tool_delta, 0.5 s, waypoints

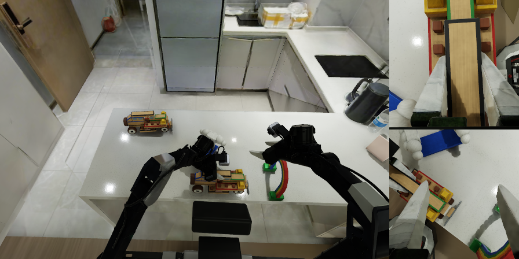R 260 654 454, -43 64 63, 83 0 56, 70. L 118 809 422, 68 73 -1, -2 0 -100, 31. Camera 957, 0 77 64, 100 -1 0

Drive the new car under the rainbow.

R500500500500500500501 L510496537499500501469
